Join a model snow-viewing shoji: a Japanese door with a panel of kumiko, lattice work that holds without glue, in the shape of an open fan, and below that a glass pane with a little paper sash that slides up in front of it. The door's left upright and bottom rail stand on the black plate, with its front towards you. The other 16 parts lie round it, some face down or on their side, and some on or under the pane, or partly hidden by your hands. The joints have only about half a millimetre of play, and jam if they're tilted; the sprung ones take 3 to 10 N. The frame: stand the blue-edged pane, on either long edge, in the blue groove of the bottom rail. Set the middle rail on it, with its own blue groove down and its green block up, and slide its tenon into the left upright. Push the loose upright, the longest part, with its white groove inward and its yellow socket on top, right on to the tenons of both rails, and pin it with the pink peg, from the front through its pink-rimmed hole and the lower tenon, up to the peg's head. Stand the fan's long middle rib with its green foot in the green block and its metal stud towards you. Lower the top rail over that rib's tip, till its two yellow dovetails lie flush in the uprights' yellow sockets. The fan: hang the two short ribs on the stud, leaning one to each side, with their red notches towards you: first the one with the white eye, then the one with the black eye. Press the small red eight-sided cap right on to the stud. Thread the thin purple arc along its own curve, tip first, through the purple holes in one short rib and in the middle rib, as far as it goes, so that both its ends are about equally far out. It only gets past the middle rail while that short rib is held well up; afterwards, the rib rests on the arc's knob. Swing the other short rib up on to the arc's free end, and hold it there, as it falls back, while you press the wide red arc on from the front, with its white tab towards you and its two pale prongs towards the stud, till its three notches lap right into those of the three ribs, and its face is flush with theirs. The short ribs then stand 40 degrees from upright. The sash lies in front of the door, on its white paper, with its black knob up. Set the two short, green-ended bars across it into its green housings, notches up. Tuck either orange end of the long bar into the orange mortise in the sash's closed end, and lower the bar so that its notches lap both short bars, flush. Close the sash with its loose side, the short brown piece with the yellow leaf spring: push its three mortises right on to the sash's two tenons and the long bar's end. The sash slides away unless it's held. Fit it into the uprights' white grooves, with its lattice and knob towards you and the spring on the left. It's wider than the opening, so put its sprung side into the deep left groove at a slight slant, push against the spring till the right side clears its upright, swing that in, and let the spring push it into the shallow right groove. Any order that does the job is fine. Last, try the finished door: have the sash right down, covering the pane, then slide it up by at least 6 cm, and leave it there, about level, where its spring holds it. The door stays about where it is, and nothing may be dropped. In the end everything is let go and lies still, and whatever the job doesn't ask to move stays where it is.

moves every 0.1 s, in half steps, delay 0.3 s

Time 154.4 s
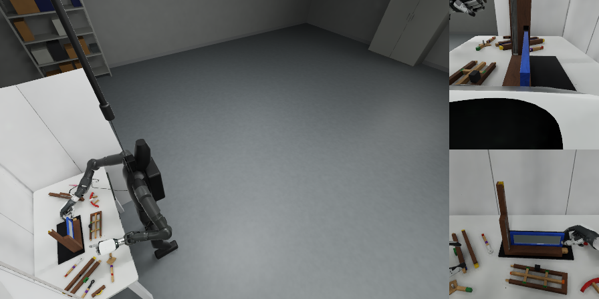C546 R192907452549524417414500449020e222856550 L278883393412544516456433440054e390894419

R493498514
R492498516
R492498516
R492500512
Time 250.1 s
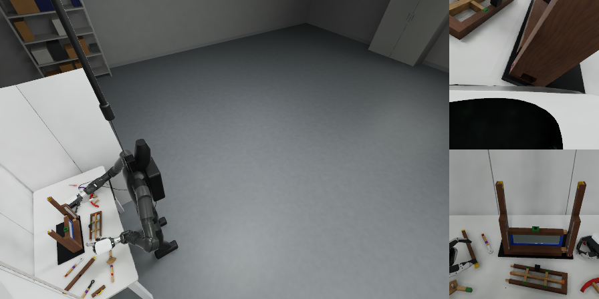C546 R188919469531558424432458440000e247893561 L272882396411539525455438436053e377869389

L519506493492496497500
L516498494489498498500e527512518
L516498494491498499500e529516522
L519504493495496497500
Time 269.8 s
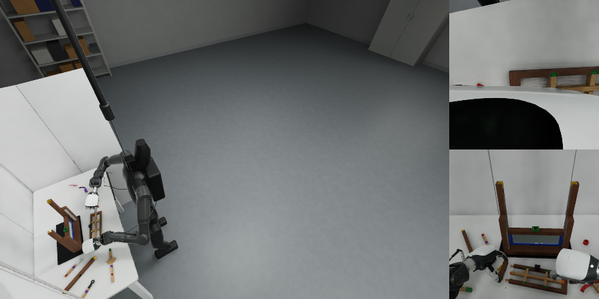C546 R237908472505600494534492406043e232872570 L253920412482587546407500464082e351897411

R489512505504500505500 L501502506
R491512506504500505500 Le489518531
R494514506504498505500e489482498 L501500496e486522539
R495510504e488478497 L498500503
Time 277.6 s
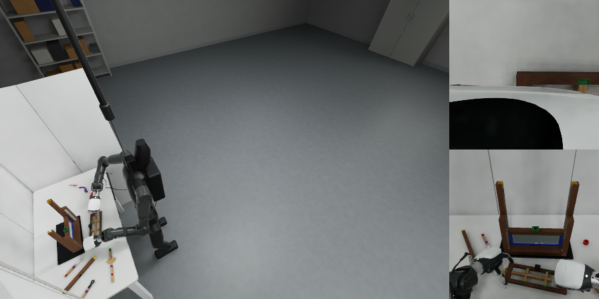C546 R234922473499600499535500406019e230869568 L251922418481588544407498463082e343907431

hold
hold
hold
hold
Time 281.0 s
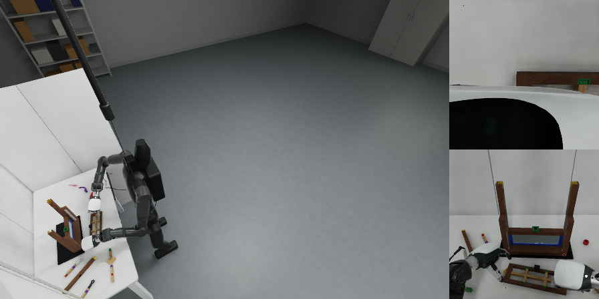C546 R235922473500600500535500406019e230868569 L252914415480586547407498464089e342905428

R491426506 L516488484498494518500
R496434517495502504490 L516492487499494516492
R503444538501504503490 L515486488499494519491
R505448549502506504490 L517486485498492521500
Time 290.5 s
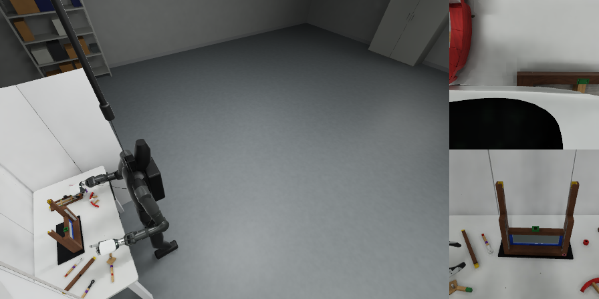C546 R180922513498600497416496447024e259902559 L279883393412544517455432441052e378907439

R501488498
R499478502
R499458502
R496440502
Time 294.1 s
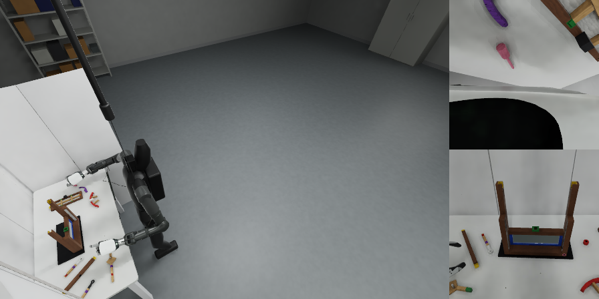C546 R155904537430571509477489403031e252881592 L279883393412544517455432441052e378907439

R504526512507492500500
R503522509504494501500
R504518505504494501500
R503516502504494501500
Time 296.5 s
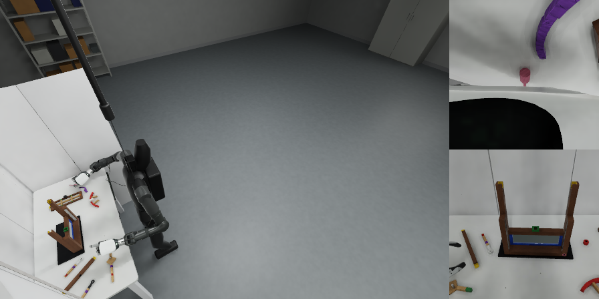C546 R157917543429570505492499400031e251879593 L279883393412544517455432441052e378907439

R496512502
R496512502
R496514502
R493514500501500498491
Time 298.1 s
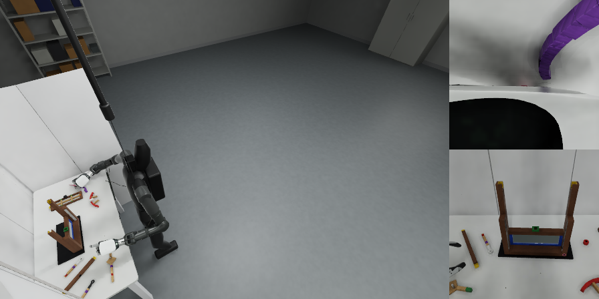C546 R155923543429570506492500400014e248882587 L279883393412544517455432441052e378907439

hold
hold
R501488506
R500474507
R505444503502496501490
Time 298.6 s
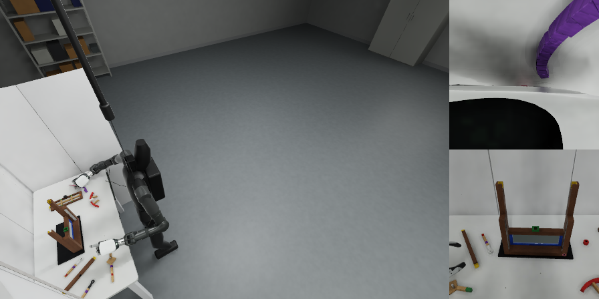C546 R155923542429570506492500400014e249881587 L279883393412544517455432441052e378907439

R510422499502492504490
R532422478505480511490
R553438461507470512490
R563458453506468509490
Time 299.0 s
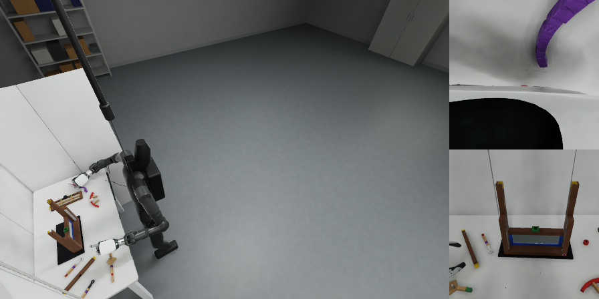C546 R156915542429570505494501400014e250878592 L279883393412544517455432441052e378907439

R562470455506470506490
R552478463505476503490
R555480462503476502490
R558482460502474501490
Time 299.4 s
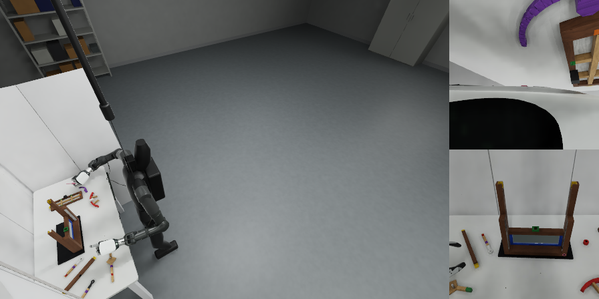C546 R166905534424565493513504401014e251873598 L279883393412544517455432441052e378907439

R558484460502476501490
R557486461502476501490
R561488459500476500490
R560490461500478500490
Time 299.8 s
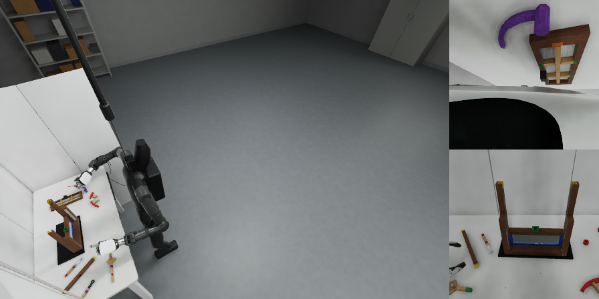C546 R176901526426564481528505404014e252871601 L279883393412544517455432441052e378907439

R561492459500478500490
R564494459499476497490
R564494459499478497490
R561494459497480498490
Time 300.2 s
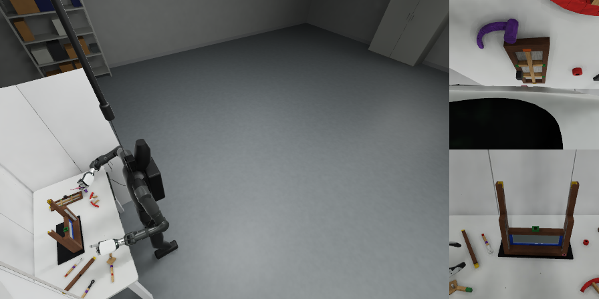C546 R187899518429564470542505409014e253870602 L279883393412544517455432441052e378907439

R562494455497480498490
R559498455497480498490e489494495
R560500451497480498490e488500489
R555500448495482497490
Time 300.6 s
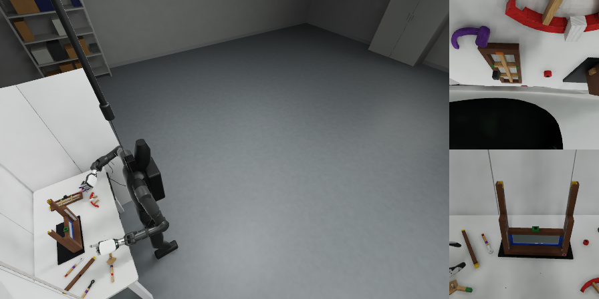C546 R199898510435564460554503416014e253870602 L279883393412544517455432441051e378907439

R549498449495486497490
R545508444495490497490
R541514439497492498490
R540516438496492495490
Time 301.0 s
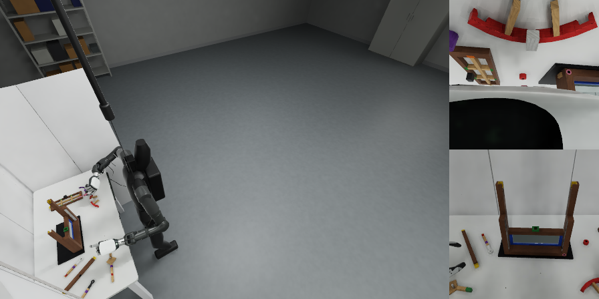C546 R210899501442565451564499423014e251872599 L279883393412544517455432441051e378907439

R532522435498498496490
R521528432499504497490e487530455
R520530434498504496490e486528452
R515534435501506496490
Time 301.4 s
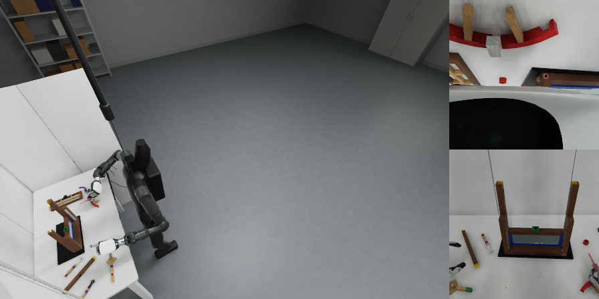C546 R217903490444565449566497425014e251878593 L279883393412544517455432441051e378907439

R506538441504512498490
R505534450504512498490
R507526461502508497490
R502524472503508499490
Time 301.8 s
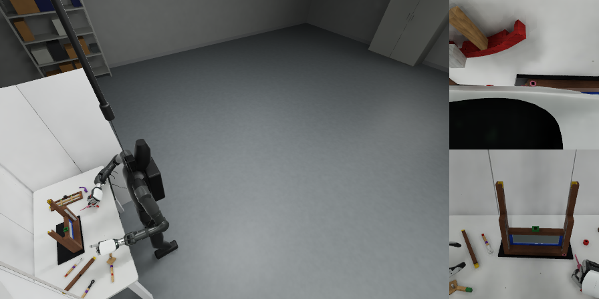C546 R219910478443567453560497420014e250884585 L279883393412544517455432441051e378907439

R497522479503508499490e495506479
R498520482503508499490e492502483
R498514484503506499490
R500510486
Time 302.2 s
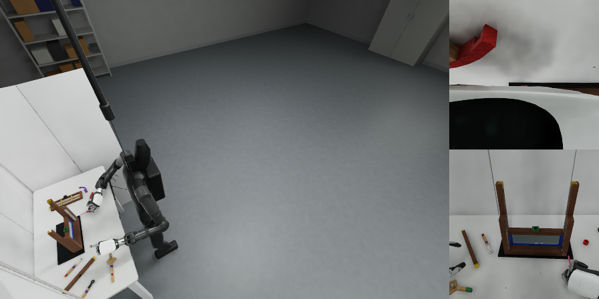C546 R220915472441569459555498417014e251889579 L279883393412544517455432441051e378907439

R499510487503504499490
R497512491503506499490
R498510489502506501490
R499508490
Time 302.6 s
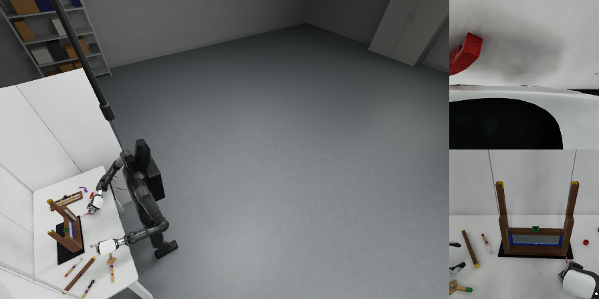C546 R219918470439570462552499415014e250890576 L279883393412544517455432441051e378907439

R501506496
Re491494499
Re492492502
hold
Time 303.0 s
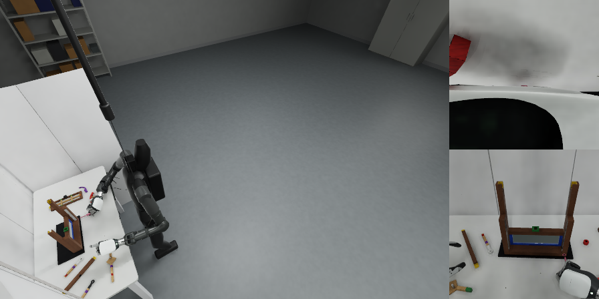C546 R219919469438570464550500413014e251891575 L279883393412544517455432441051e378907439

R496498499
hold
hold
hold
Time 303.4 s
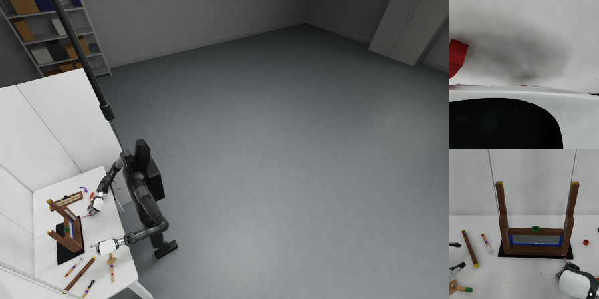C546 R220920468438570464550500413014e250891574 L279883393412544517455432441051e378907439

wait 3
R492498497501498496490
R486498495502498494490
R488498497
R489498495
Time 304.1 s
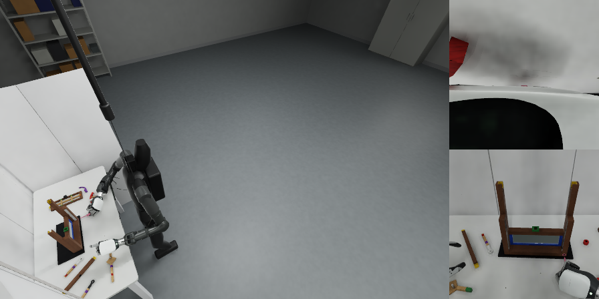C546 R219920468440571464550499413014e249891574 L279883393412544517455432441051e378907439

R488498492
R491498492
R492496490
R492498487e485492490
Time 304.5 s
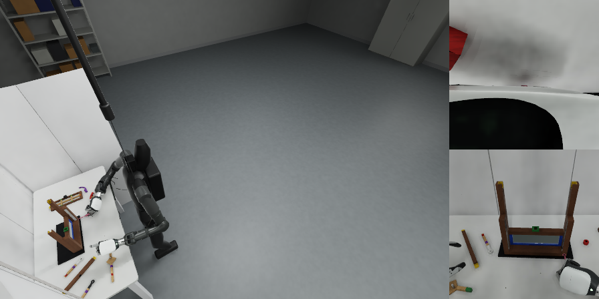C546 R216920468440572465550500413014e248890573 L279883393412544517455432441051e378907439

R491496489e485490490
R490496493
R488492497
R488492497
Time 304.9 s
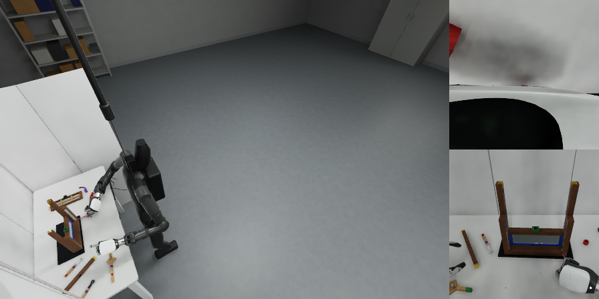C546 R216921466442573464551499414014e247889572 L279883393412544517455432441051e378907439

R489492498
R488492497
R488492497
R488492499
R488492499
R488492499
R489492498
R489492498
R489492498
R488492499
R494494506
R501494510
R507494514
R513496516
R513498509
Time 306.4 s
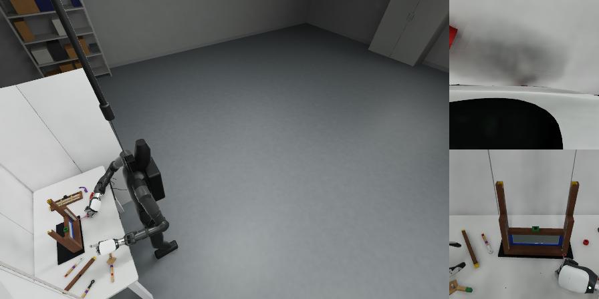C546 R216921466441573464551499414014e246888572 L279883393412544517455432441051e378907439

R509500504
R503502499
R499504494
R502504494
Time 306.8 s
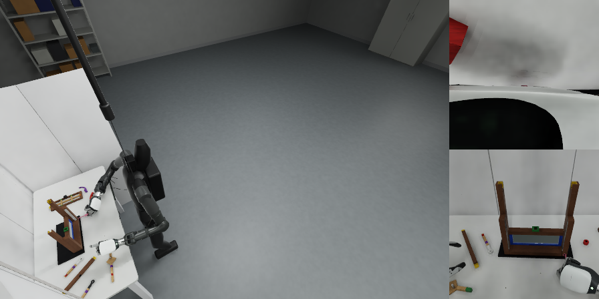C546 R216919468440572464550499413014e246888573 L279883393412544517455432441051e378907439

R500504493
R494504491
R493502493
R495500497
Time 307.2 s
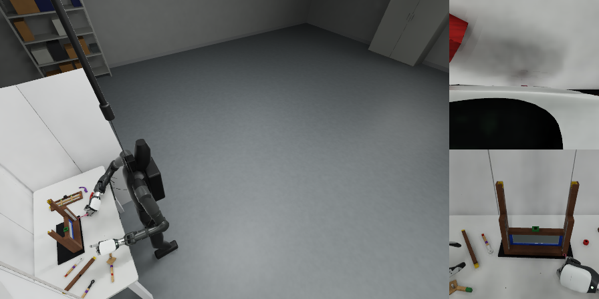C546 R216919467440572465551499414014e246888573 L279883393412544517455432441051e378907439

hold
hold
hold
hold
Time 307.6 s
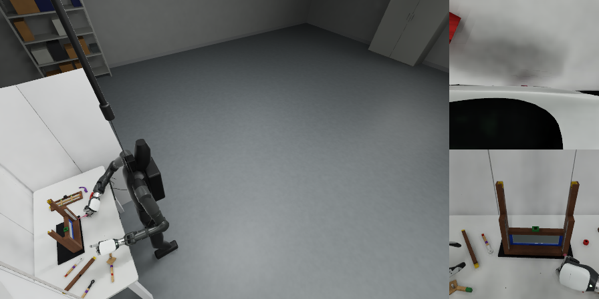C546 R215920466440572465551500414014e245888572 L279883393412544517455432441051e378907439

R499500497
R496500495497498501490
R493502493
R494504491
R497502493
R502502497
R506502499
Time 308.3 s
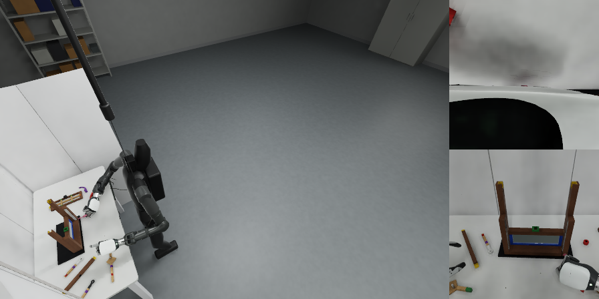C546 R213920465440572464551499414014e245888571 L279883393412544517455432441051e378907439

R506502499
R506502499
R506502499
R506502499
R503502499
R503502499
hold
R503502499
hold
R505502496
R506504494
R499502494
R493500493
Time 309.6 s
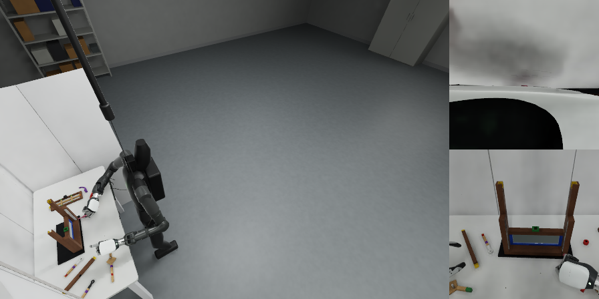C546 R213920465440572464551499414014e245888570 L279883393412544517455432441051e378907439

R494498494
R491498492
R488498492
R493496493
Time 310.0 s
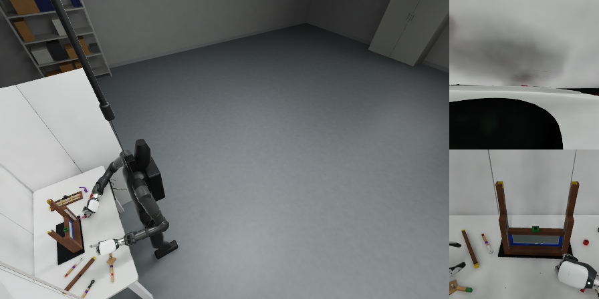C546 R212920464440571464551499414014e245888569 L279883393412544517455432441051e378907439

R496498495
R496498495
R496496495
R496496495
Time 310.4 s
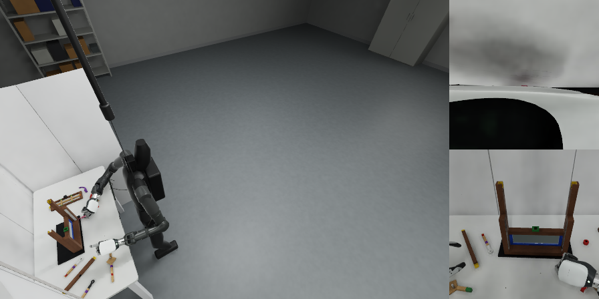C546 R211920464440571464551499414014e244888568 L279883393412544517455432441051e378907439

R498496496
R498496496
R499496494
R498496496
R498496496
R498496496
R498496496
R498496496
R492496497
R487494498
R482494495
R478494490
R473494487
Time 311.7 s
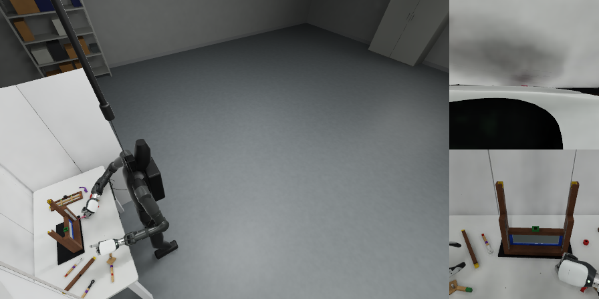C546 R211920464441572463552499414014e244888568 L279883393412544517455432441051e378907439

R467492485
R468492486499506502490
R500500500500500500490
R500500500
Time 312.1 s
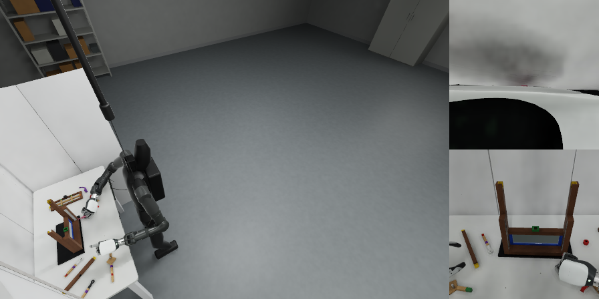C546 R211921463442573463553499415014e243888567 L279883393412544517455432441051e378907439

R507500504
R506500506
R504500505
R503498502
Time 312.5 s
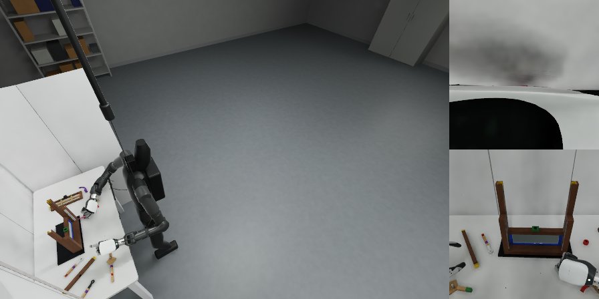C546 R211921463443573463554499416014e243887567 L279883393412544517455432441051e378907439

R503498502
R504496508499502502490
R505492513498506503490
R505494513
R504496512
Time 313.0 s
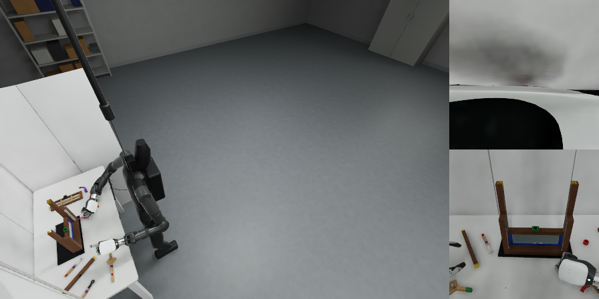C546 R211920463442572463553499415014e243888568 L279883393412544517455432441051e378907439

R492496504
R488496497
R484496494
R483496493
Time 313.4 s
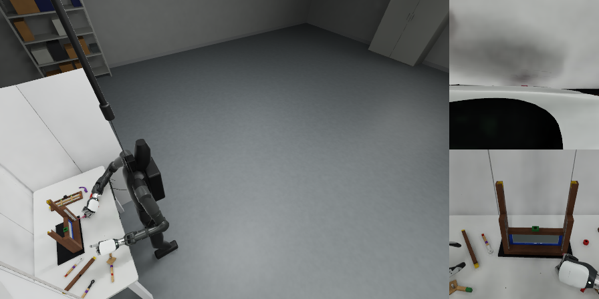C546 R212920465441572463552499415014e244888569 L279883393412544517455432441051e378907439

R481494492
R482494495
R487496498
R488496499
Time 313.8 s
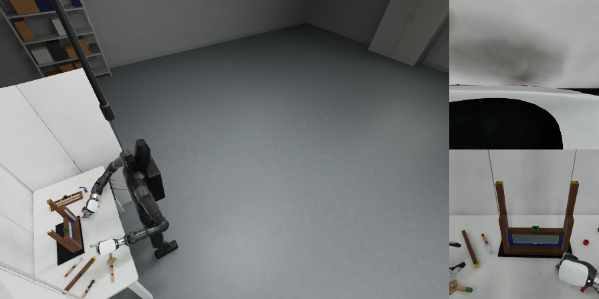C546 R211920463441572464552499415014e244888568 L279883393412544517455432441051e378907439

R488494499
R490494501
R491494499
R491494499
